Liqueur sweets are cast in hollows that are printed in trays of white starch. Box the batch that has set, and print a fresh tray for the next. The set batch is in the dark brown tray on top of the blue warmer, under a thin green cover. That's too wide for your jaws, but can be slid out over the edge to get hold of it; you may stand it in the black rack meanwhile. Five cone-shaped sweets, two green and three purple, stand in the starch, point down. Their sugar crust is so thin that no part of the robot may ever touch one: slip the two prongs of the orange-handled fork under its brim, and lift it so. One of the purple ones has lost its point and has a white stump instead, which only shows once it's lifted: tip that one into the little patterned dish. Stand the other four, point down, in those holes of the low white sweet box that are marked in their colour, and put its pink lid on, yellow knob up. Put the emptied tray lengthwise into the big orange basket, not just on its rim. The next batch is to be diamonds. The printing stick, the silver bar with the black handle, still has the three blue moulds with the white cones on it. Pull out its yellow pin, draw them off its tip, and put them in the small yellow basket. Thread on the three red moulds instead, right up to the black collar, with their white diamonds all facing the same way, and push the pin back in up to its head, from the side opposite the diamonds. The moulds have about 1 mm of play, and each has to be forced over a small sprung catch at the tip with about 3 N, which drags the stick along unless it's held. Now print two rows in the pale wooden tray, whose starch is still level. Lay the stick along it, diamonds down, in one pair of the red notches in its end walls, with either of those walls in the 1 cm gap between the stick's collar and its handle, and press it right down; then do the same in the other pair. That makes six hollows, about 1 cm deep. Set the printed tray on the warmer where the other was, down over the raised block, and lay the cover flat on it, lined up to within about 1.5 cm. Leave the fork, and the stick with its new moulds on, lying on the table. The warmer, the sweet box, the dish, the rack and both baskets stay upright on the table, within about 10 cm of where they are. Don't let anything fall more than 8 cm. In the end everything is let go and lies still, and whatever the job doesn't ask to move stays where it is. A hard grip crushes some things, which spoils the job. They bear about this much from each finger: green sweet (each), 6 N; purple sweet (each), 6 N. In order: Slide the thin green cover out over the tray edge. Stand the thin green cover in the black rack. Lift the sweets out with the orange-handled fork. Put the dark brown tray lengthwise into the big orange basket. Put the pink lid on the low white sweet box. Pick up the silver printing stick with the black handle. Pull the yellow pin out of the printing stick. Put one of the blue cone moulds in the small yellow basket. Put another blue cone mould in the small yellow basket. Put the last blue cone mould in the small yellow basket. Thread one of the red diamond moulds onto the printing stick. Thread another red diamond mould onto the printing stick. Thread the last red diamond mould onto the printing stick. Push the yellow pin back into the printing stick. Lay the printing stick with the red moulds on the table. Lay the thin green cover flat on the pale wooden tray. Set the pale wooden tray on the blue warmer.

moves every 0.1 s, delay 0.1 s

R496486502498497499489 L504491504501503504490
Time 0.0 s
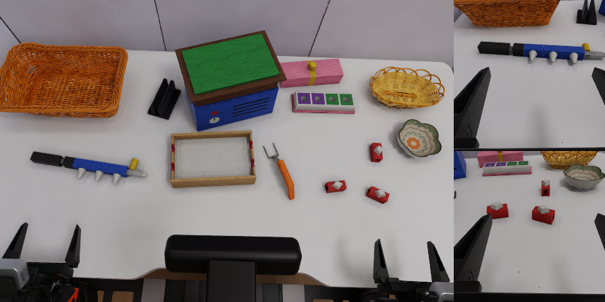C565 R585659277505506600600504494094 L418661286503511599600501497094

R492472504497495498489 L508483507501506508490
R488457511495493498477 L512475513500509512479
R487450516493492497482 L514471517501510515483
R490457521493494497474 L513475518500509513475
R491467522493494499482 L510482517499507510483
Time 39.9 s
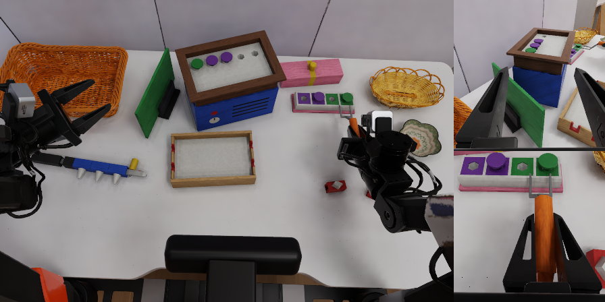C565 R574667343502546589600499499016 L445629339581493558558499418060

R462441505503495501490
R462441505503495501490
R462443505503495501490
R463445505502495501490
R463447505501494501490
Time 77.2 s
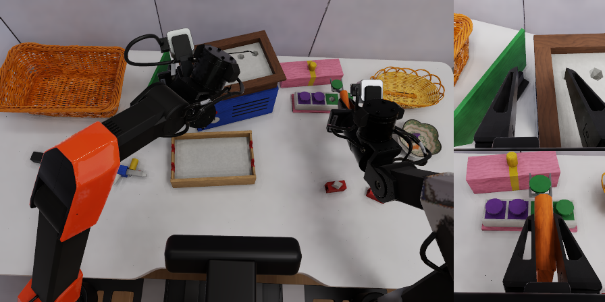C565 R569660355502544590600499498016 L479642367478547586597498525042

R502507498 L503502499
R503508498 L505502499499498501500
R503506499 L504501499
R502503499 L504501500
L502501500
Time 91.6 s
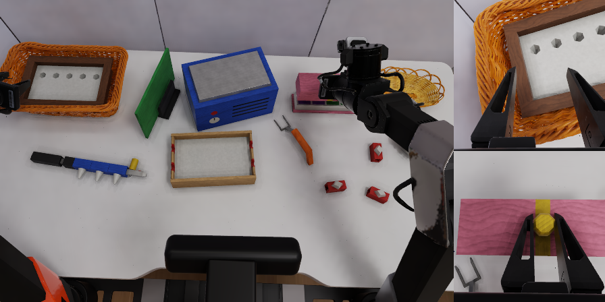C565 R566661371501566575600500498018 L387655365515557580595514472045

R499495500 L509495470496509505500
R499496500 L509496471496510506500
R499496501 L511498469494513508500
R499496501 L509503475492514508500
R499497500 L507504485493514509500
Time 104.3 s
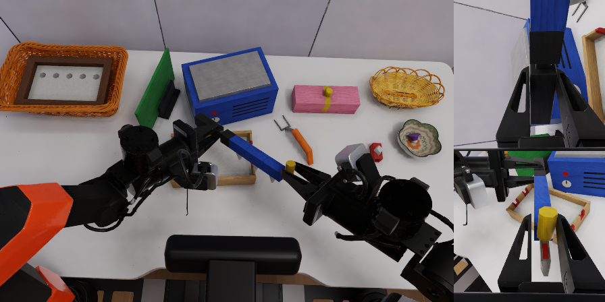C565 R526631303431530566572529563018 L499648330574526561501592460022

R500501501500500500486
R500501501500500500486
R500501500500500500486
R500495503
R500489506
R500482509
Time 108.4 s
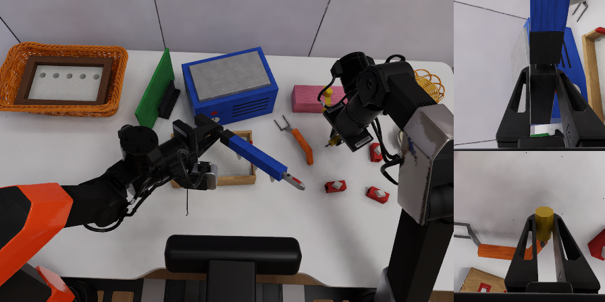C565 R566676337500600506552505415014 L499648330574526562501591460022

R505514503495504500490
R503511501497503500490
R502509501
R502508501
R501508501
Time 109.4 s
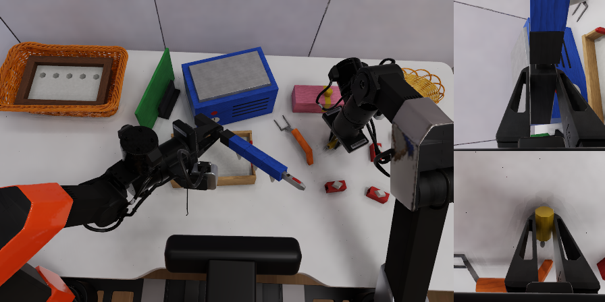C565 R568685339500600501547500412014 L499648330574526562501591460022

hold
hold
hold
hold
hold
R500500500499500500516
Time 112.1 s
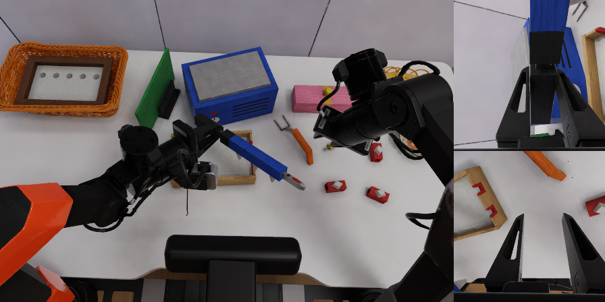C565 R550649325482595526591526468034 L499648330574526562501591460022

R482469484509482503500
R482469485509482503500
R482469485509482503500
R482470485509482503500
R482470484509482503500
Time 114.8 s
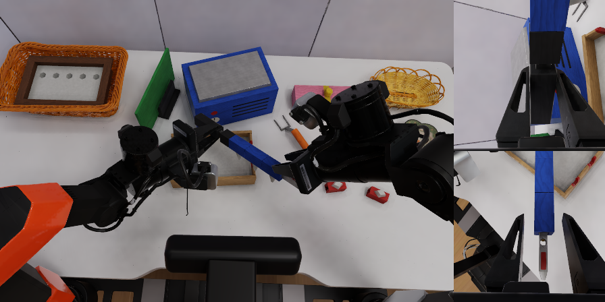C565 R523633305444577529572528563034 L499648330574526562501591460022

R494521498
R496511499
R499504499
R500500500500501500466
R500500500500501500466
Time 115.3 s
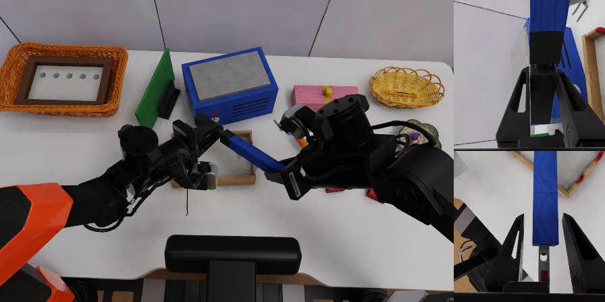C565 R522639305444578529572528563027 L499648330574526562501591460022

R499500500500500500480
R499500500500500500481
R500500500500500500481
hold
R507498494
R513495489
R520492483
R523490480
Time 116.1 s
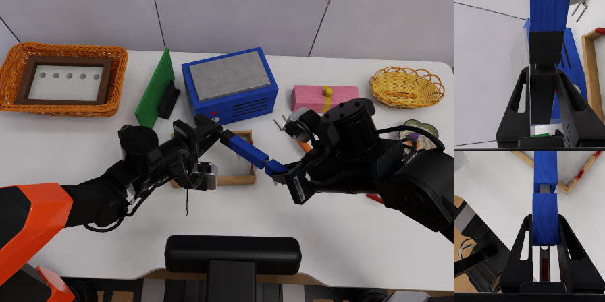C565 R524638302445578529572528563020 L499648330574526561501592460022

R523489480
R522491481
R522491481
R523491480
R521491481
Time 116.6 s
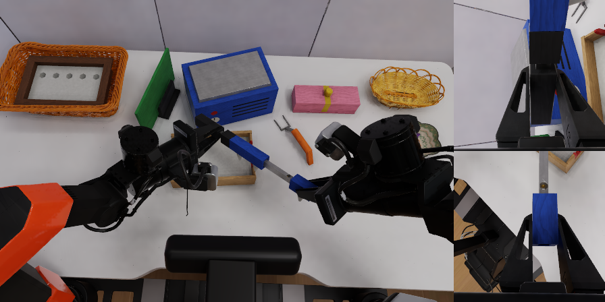C565 R534634293444578529572528564020 L499648330575526561501592460022

R519491483
R511494491
R504497497
R513498507501504499490
R525497515501507498490
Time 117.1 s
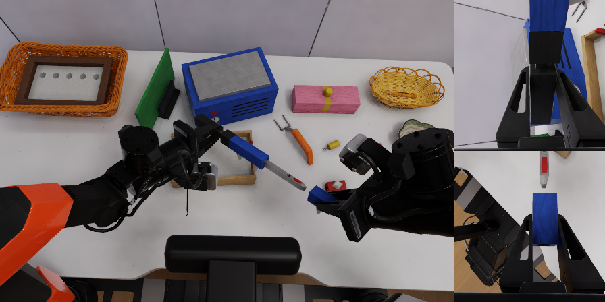C565 R540632289445578530573527563020 L499648330574526561501592460022

R532495520501510497490
R533495521501511497490
R533496521501511498490
R521498513501507499490
R520501515501507499490
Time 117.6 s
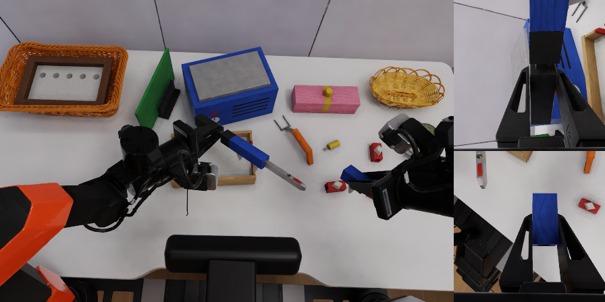C565 R554629297453579540582522553020 L499648330574526561501592460022

R524502520501507498490
R530503526501510497490
R518503516500506499490
R516507517500505499490
R520510524501506499490
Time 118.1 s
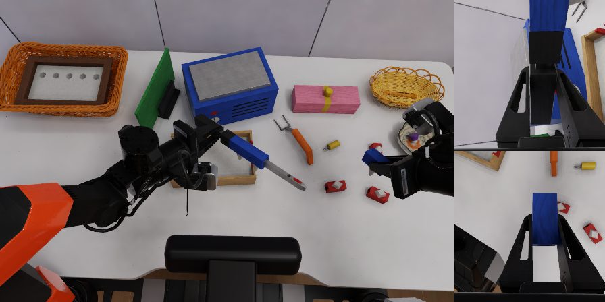C565 R564630305460579546588518544020 L499648330574526561501592460022

R525514528500508498490
R517511518499505499490
R516510519499505499490
R521511524500506498490
R524514529501507498490
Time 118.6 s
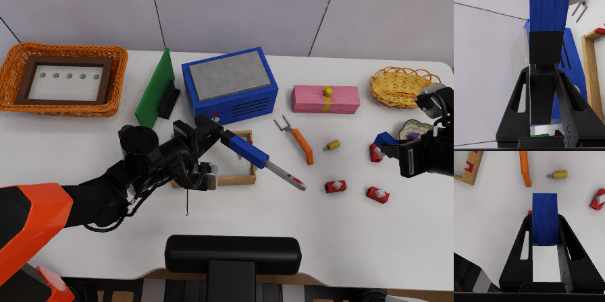C565 R573634316467579551592515536020 L499648330574526561501592460022

R517511519500505499490
R517511518500505499490
R521511523501507499490
R525513528500508498490
R517511519499505499490
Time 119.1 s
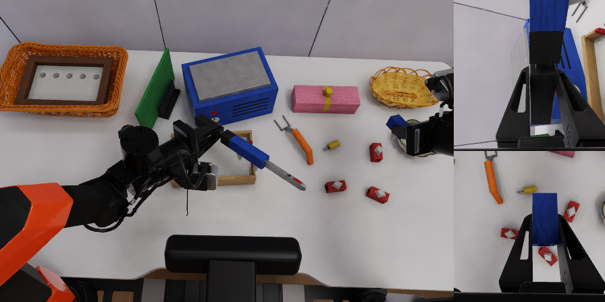C565 R583638327474578557595512527020 L499648330574526561501592460022

R517511520500505499490
R521511524501506499490
R525513528501507498490
R518511519500505499490
R517511519500505499490
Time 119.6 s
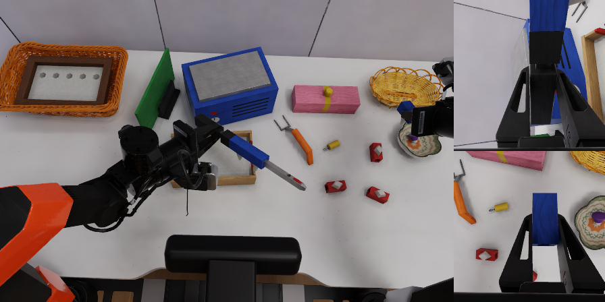C565 R593644338482578560598509518020 L499648330574526561501592460022

R522511523501507499490
R526513529501508499490
R517511519499505499490
R517511519500504499490
R521511523501506499490
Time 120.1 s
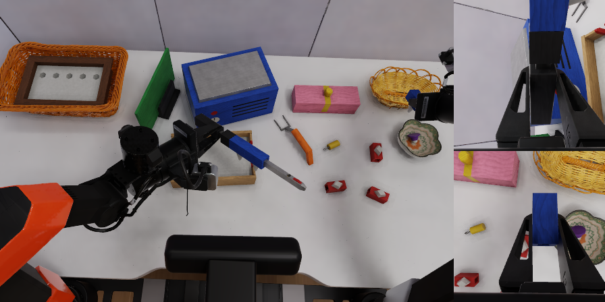C565 R601647348489577563599506509020 L499648330574526561501592460022

R526513528501508498490
R518512519500505499490
R517513519500504499490
R522512523501506499490
R526513529501508498490
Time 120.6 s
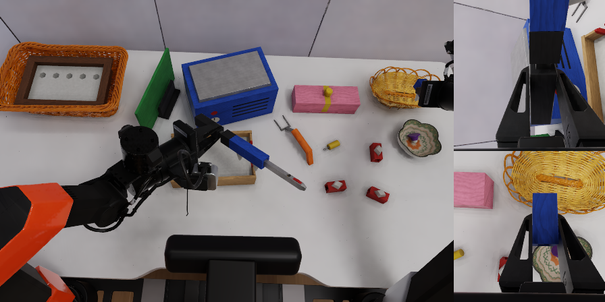C565 R610651357497576565600503501020 L499648330574526561501592460022

R518513519500505499490
R517514519500504499490
R522514522500506499490
R526514528501507498490
R521527522500506499490
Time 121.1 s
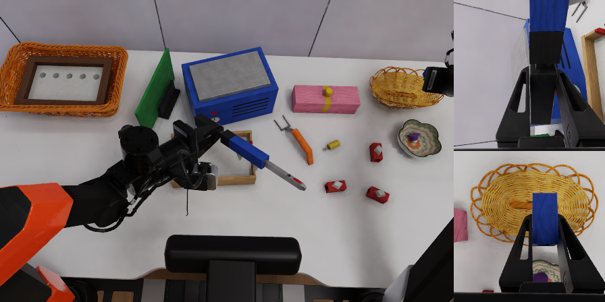C565 R620655368506574567600500491020 L499648330574526561501592460022

R516537516500504500490
R510530507498503500490
R504525501
R500523500
R499524499499499501490
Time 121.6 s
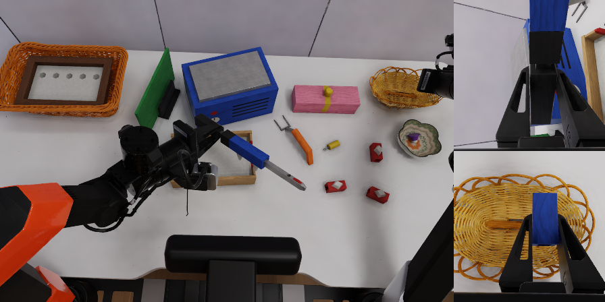C565 R625667374511574566599499485020 L499648330574526561501592460022

R500522498
R501513499
R501507499
R501501500500500500514
R501500500501500500510
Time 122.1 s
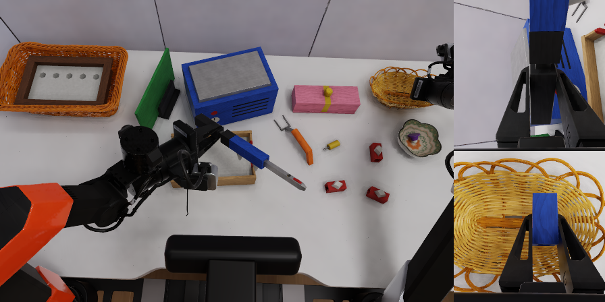C565 R625673374510575566599500485020 L499648330574526561501592460022

R501500500500500500507
hold
hold
hold
R501488499
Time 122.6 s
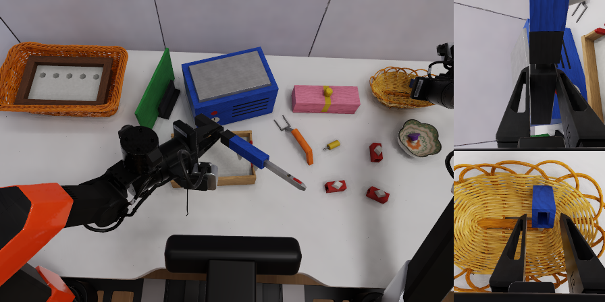C565 R625673374510574566599500485029 L499648330574526561501592460022

R501476498
R502461500
R502453501
R489454495502497500500
R477460489501494501500
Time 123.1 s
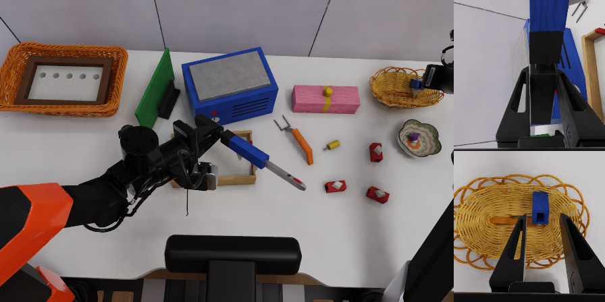C565 R624660373509575565599500486029 L499648330574526561501592460022

R470473483499493501507
R467478483500493501507
R467484480499493502500
R479489486499495502500
R479488487499495501500
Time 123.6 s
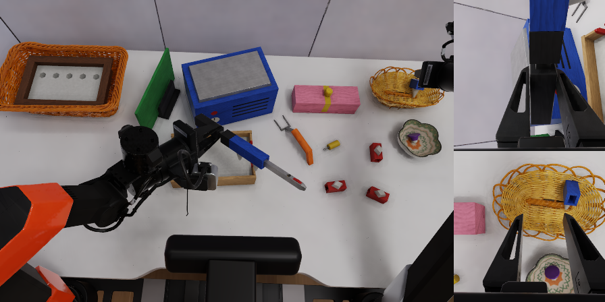C565 R611649366500576565600503497035 L499648330574526561501592460022

R474487484499494501500
R467486481499492502500
R478488486500495501500
R479488486500496501500
R474488483499494502500
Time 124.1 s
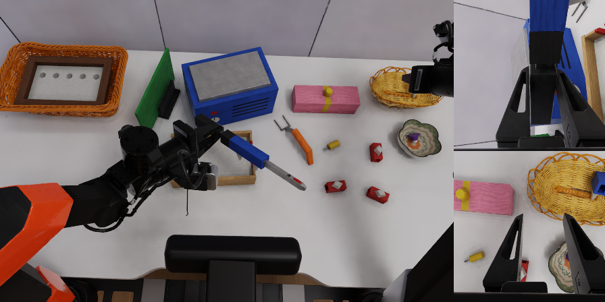C565 R600644359492577563600505506035 L499648330574526561501592460022

R467487480498492502500
R479489487500495501500
R479488487500495501500
R474488484499494502500
R468486481499493503500
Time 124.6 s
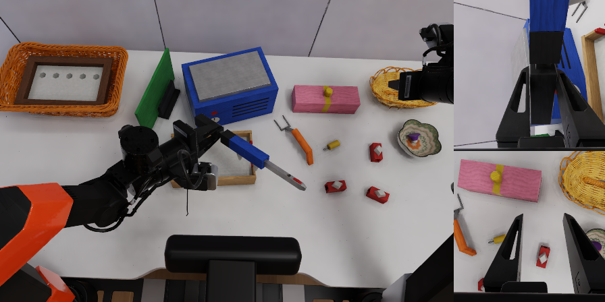C565 R588640352484579559598508515035 L499648330574526561501592460022

R479487488500496501500
R479488487500496501500
R473487484499494502500
R468487480499492502500
R480489487500495501500
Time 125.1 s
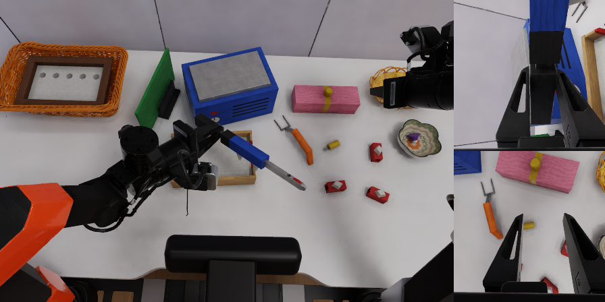C565 R575635345476580556596512525035 L499648330574526561501592460022

R480489487500495502500
R474488484499494502500
R468486481499493502500
R479489487500495501500
R480490487499495501500
